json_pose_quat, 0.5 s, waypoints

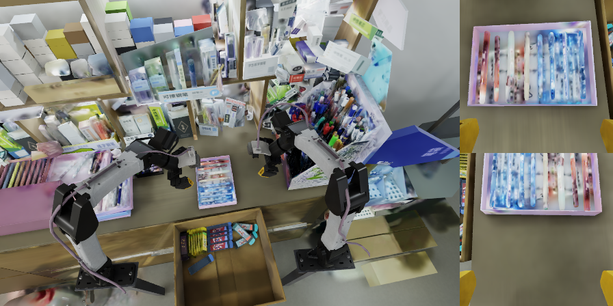R 349 -187 174, 2 57 -82, 99 7 8, 93. L 328 85 170, 9 -56 -82, -100 -6 -7, 93. Camera -144 -43 997, 55 -3 -83, -7 -100 -1
{"right": {"position": [0.349, -0.187, 0.174], "rotation": [0.194, -0.641, -0.706, -0.230], "gripper": 0.093}, "left": {"position": [0.328, 0.085, 0.170], "rotation": [0.179, 0.688, -0.663, 0.236], "gripper": 0.093}}

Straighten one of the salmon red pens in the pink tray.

{"right": {"position": [0.350, -0.187, 0.174], "gripper": 0.094}, "left": {"position": [0.329, 0.084, 0.173], "rotation": [0.176, 0.687, -0.662, 0.243], "gripper": 0.094}}
